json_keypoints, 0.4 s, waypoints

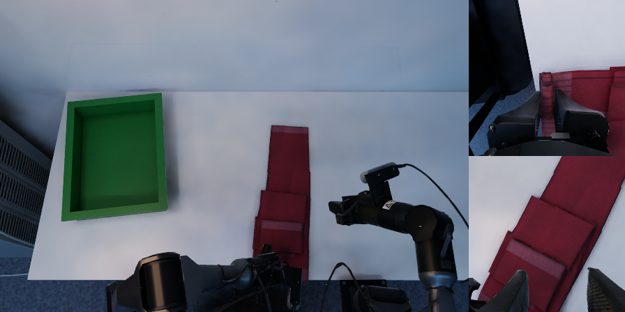R 210 -204 226, 36 46 -81, 37 -87 -33, 34. L 68 -34 20, 1 0 -100, 99 -16 1, 12. Camera 7 42 1063, 36 -1 -93, -2 -100 0
{"right": {"points": [167.1, -259.0, 323.0, 200.3, -180.3, 234.4, 220.5, -227.2, 216.8]}, "left": {"points": [66.5, -34.2, 140.1, 83.8, -36.4, 20.3, 52.5, -31.4, 19.9]}}

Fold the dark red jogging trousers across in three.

{"right": {"points": [194.8, -232.2, 291.9, 227.3, -156.8, 200.3, 211.1, -201.3, 174.0]}, "left": {"points": [33.8, -34.8, 140.8, 77.2, -33.9, 28.5, 58.3, -31.0, 22.9]}}
